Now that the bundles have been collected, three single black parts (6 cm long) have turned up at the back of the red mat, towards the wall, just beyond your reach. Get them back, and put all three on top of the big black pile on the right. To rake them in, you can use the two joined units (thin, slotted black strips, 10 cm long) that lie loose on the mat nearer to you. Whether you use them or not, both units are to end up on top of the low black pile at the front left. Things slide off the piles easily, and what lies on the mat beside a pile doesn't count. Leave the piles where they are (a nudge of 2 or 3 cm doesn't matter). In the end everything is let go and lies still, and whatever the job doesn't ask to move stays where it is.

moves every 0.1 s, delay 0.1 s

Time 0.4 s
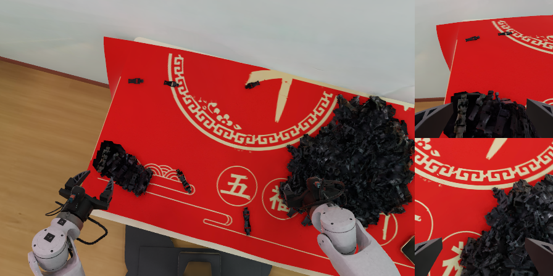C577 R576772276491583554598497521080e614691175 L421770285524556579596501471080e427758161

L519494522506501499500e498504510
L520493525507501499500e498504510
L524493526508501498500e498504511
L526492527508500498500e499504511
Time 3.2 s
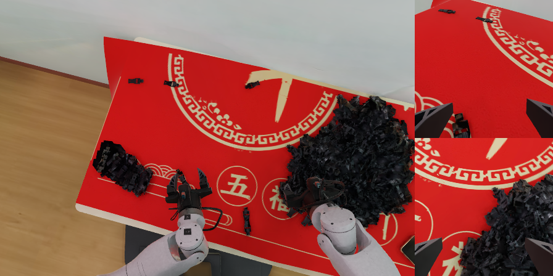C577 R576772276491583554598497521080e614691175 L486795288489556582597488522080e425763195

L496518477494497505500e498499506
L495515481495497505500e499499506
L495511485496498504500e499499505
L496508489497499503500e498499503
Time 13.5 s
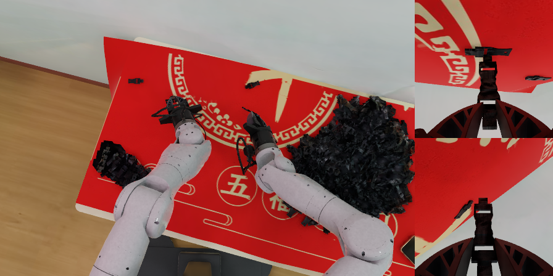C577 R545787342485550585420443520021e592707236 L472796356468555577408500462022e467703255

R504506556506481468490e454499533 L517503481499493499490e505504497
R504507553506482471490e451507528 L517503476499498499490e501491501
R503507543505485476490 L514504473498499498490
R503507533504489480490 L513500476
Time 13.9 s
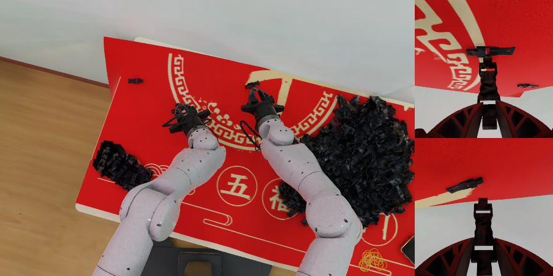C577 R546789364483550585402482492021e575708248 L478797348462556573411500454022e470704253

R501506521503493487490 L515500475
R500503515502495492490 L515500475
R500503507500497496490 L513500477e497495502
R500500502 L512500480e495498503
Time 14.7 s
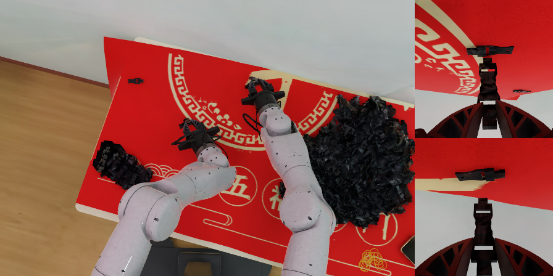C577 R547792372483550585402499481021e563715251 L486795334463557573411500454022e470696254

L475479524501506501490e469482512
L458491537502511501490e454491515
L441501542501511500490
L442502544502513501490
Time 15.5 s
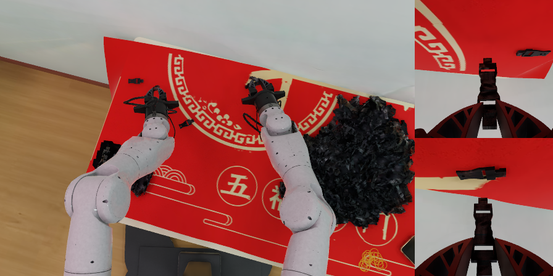C577 R547792372483550585402500481021e563715251 L454789365490552585401501487022e442694260

L457504530502508501490
L464504524501506501490
L478504516501505500490
L484503509
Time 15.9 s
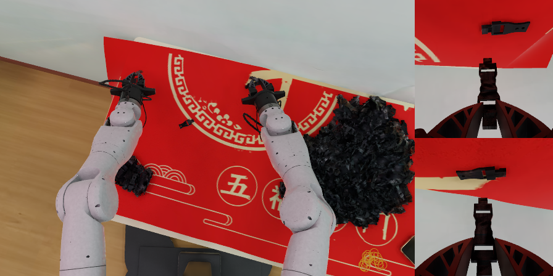C577 R547792372483550585402500481021e563715251 L438789378500550587400500500022e434704259

L493504503
L498502501
hold
hold
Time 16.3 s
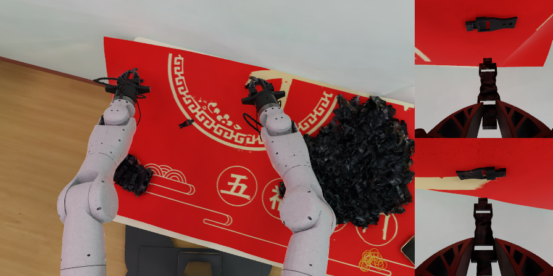C577 R547792372483550585402500481021e563715251 L435790379501549587400500501022e433709259

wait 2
R500508500 L500508497
R500516500501500500490 L499516494
R498517497502500500490 L500518493499499500490
R498511496504501501490 L501515494
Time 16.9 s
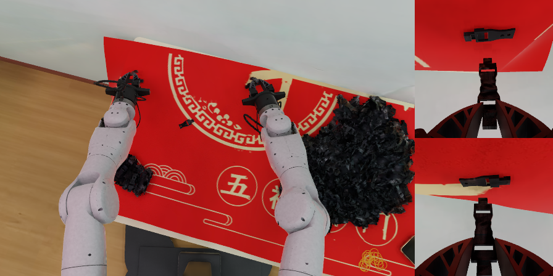C577 R547795372483550585402501481021e561719251 L435794378500550587400500501022e433711258

R500507497505501502490 L502510495
R500508495504500502490 L500508493
R499507495504500501490 L501505489500497500490
R500507495504500501490 L501503486499496500490
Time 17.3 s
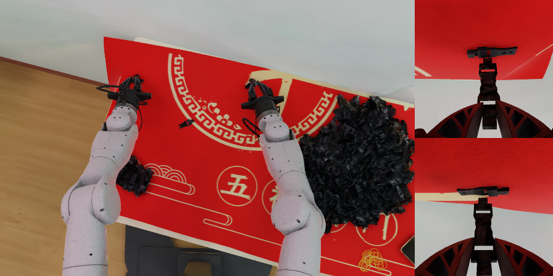C577 R547798371483543589402501481022e560723249 L435797375500549587400500499022e434712258

R500505496499500501490 L504501484498492500490
R499501497495500500490 L504501483498488500490
R499501496493500499490 L512500484498487499490
R500500496492500498490 L513499484498487499490
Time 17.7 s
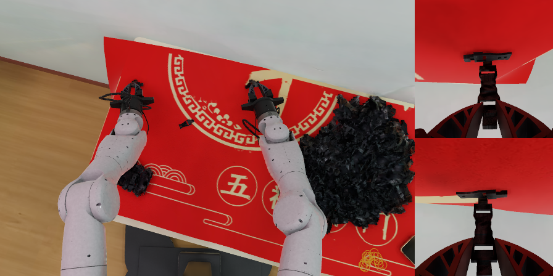C577 R547798370483545588402500481022e561722249 L435798369487551585401500485022e435706259

R501501486494503499490 L514499485498488499490
R501502477496506500490 L514500486498488499490
R499503472496506500490 L514500486498487499490
R499502472496506500490 L515500486498487499490
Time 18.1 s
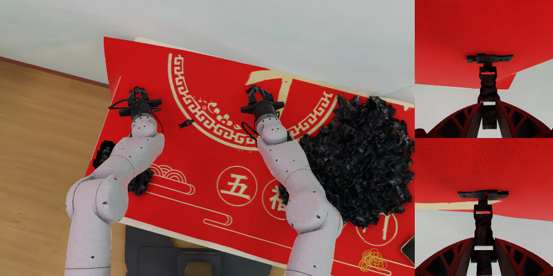C577 R548798364490551585401501488022e568713250 L439798363471553579406500466022e441703260

R498502472497506501490 L516499487499488499490
R498501472497506501490 L516499488499488499490
R497501472496506501490 L517500487498488499490
R497501472497506500490 L518500487498489498490
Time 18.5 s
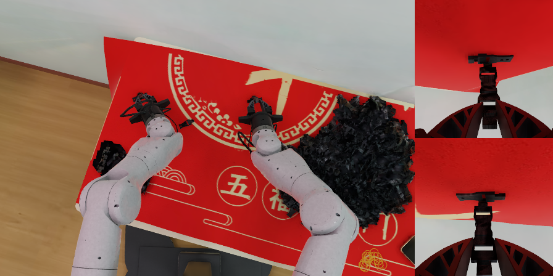C577 R548798353498555584400501497022e574706249 L443797357457555571414500448022e448704259

R498501474498504500490 L519501483499494499490
R498501476 L518501480
R500499482 L517501478
R500497488 L517499479
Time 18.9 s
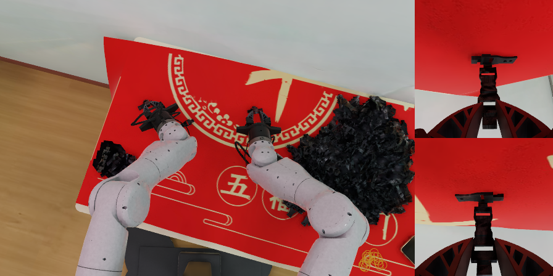C577 R547798343502557582400501502022e577702248 L450798350452556567419500442022e453703259

R500488497e503487500 L517499479
R500481503e502483500 L518500479
R500479505 L517500479
R500484502 L517500478
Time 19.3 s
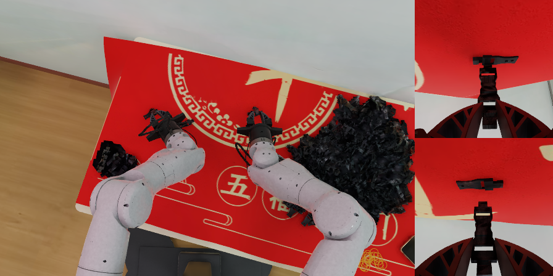C577 R547792342502557582400501502022e579698248 L456798341452557567419500442022e455699259

R501492500 L517499478
R500498500 L517499478
L517500478
L517500478
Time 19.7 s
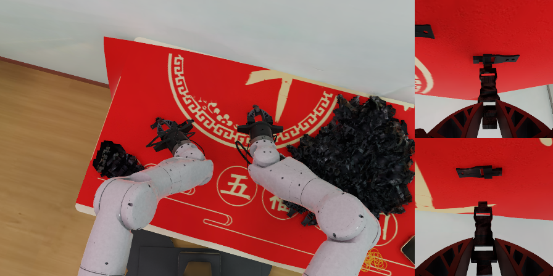C577 R547789343502557582400501502022e580695247 L462798333452557567419500442022e458697258

L516500480
L515500481
L510497486
L507495491e497495501
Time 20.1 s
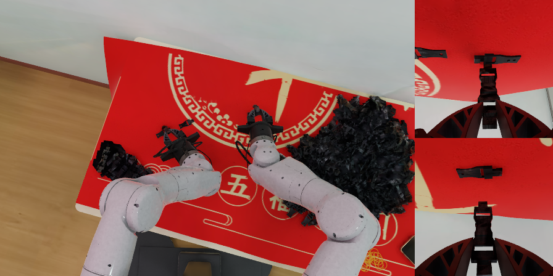C577 R547789343502557582400501502022e580695247 L468798325452557567419500442022e461695258

L502486498e492489502
L497480502
L496479504
L497482503
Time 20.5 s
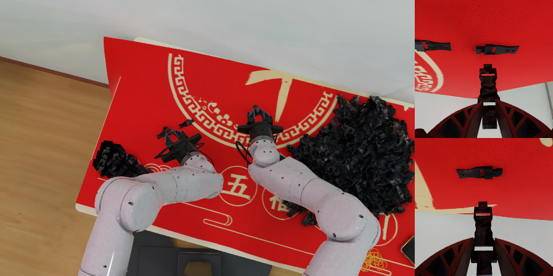C577 R547789343502557582400501502022e580695247 L469793324452557567418500442022e459691258

L499490501
L499496501
hold
hold
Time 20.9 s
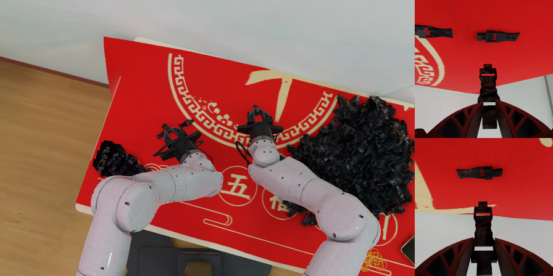C577 R547789343502557582400501502022e580695247 L469789325452557567418500442022e458688258

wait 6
L497497497503497495490
L495494495506493491490
L490491493508487485490
L494494495507491489490
L491493494510489487490e553462479
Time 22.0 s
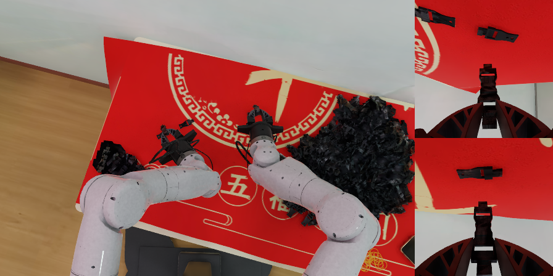C577 R547789343502557582400501502022e580695247 L466787323452558566427516433022e454686259

L488492488518482479490e560456476
L480481489528474471490e543456480
L467473489536464465490e514464489
L456467488541456460490e497468493
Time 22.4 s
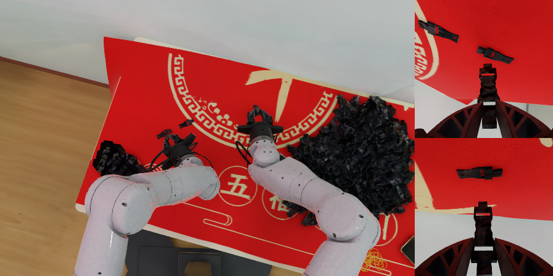C577 R547789343502557582400501502022e580695247 L469791318459566563437529428022e458681257

L446464485544448458490e487471496
L435460482547442456490e477475498
L426457480548436455490e467481501
L418457477547432456490e458486502
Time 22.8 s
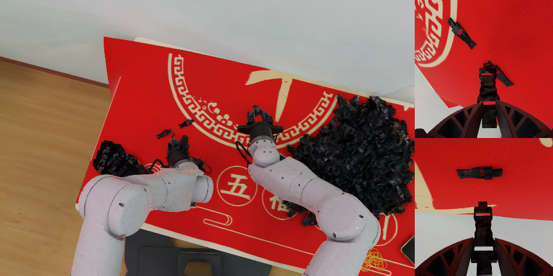C577 R547789343502557582400501502022e580695247 L471792314470570565471558424022e455676257

L414460474544431457490e453492503
L418468470538436461490e452498503
L434483468529449467490e457503502
L460497473522465470490e465507501
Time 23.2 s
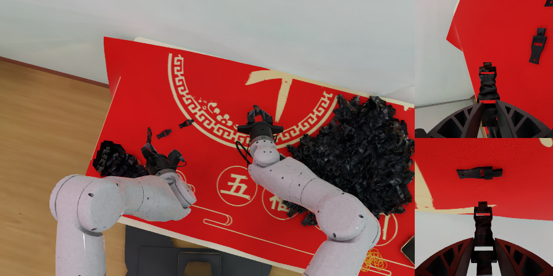C577 R547789343502557582400501502022e580695247 L451782309458558570553578467022e442674258

L477506479517476473490
L482506483517478474490
L482508483516478474490
L482510482516478474490e480509498
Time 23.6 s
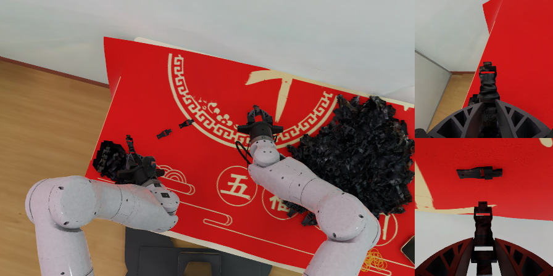C577 R547789343502557582400501502022e580695247 L440783301455557569586549516022e429678258

L482514483515479475490e483513498
L484516485514482478490
L486521489510486483490
L488526491506489488490
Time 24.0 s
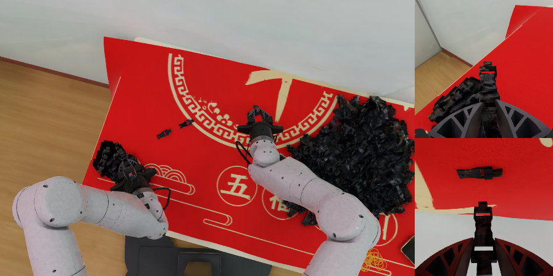C577 R547789343502557582400501502022e580695247 L435787297456556570588509547022e419685257

L489528494502492493490
L492527496499497498490
L498518500
L499512499
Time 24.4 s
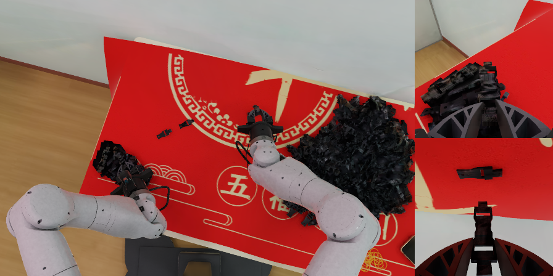C577 R547789343502557582400501502022e580695247 L431796296456557569584500555022e409698253

L500506499500500500514e495510496
L501503499500500500510e494508496
L498502498499500500507
hold
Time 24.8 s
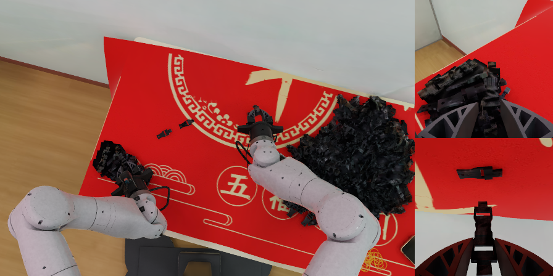C577 R547789343502557582400501502022e580695247 L431799296456557569584499554031e408702252

hold
hold
hold
R492497496496503505490 L502491497
R484495491493505510490 L504480495
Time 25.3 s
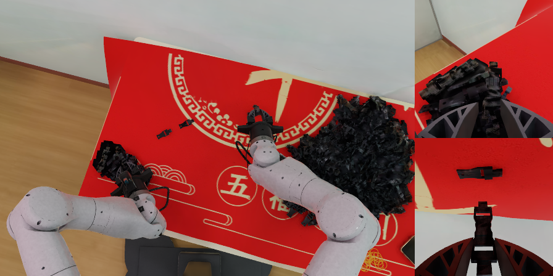C577 R547790342502558581400499503022e580695247 L431798295456558569584500554031e406701251

R466488486490510518490 L494468492499505500500
R456487480487515523490 L484462488498510500500
R443484477488518528490 L460466481496519499500e419467426
R439487473489522530490 L444471478494527498500e397477361
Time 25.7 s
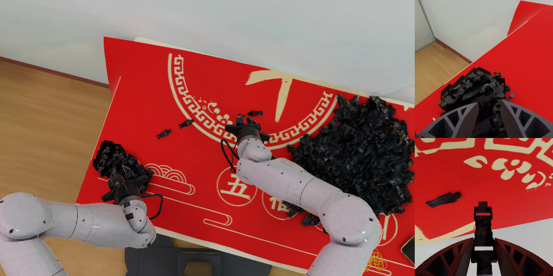C577 R533786335498571570407474524021e581695247 L428786291466560573591502541031e396692242

R435492470490523530490 L432477470492524497500e427455356
R433494469491523530490 L440475473493524494500e489410414
R433495468491524530490 L444479470493524493500e528380470
R432496468492525529490 L419485457490521500500e551341520
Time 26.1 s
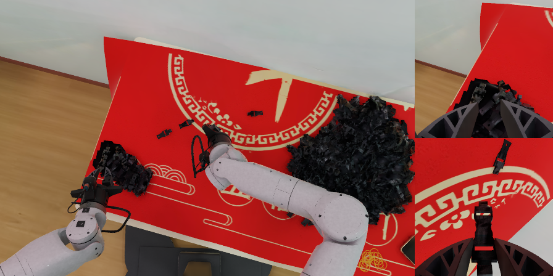C577 R508783323489577562442444559021e577703248 L419777290495563577600497509031e370693196

R431498467492525529490 L416491454489519507500e557325560
R431500466492524530490 L425492457489518510500e558325587
R432501467492524530490 L446494466489516510500e556339606
R434502466491526530490e460489517 L466496475491513508500e553359616
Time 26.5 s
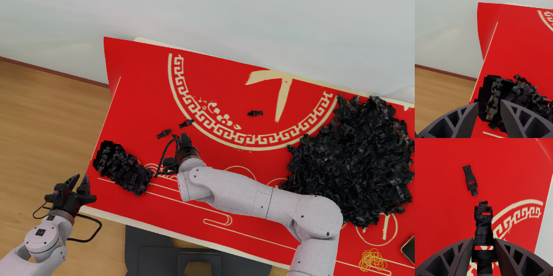C577 R482783311477577559492438578021e569720248 L402774283505565576600494499031e371684176

R432503466491533533490e456516506 L484500482492512507500e550382619
R424509458488539538490e448549489 L498504488492512505500e545405614
R418516451485541544490e443567475 L509508493493512504500e540430603
R415518448484542547490e440573464 L518513497493512503500e532456586
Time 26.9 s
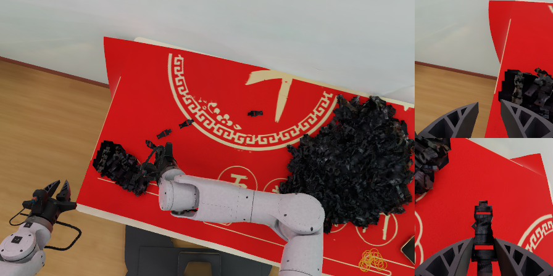C577 R461782303465571561531447579021e558726247 L391770279503567575600498497031e377662185

R424524451485536546490e448567457 L520517496494510502500e521479561
R436528456489526542490e459554456 L510516492495505501500e509495529
R460529473495512525490 L501507495
R475526489499506515490
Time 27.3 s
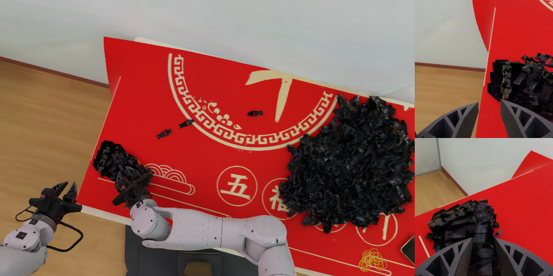C577 R433790289453555569579492560021e542747235 L396773278509571570599500488031e384652204

R485523496500503507490
R493522499
R497514502
R498510499
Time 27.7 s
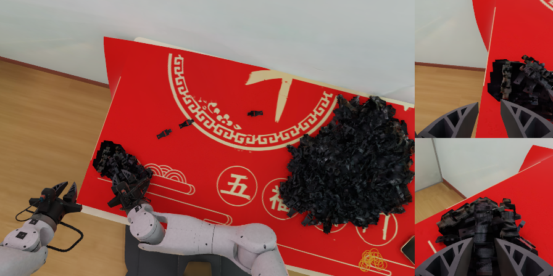C577 R429799288451550571583500556021e537750230 L396773278509571570599500488031e384652204

R498505498500499500514
R498501498500499500510
R498500498500499501507
R498500499
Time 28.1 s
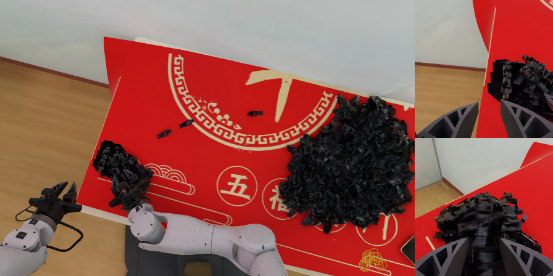C577 R428801288451551571582500557030e536751229 L396773278509571570599500488031e384652204

R499500499
hold
hold
R501490497
R502480495
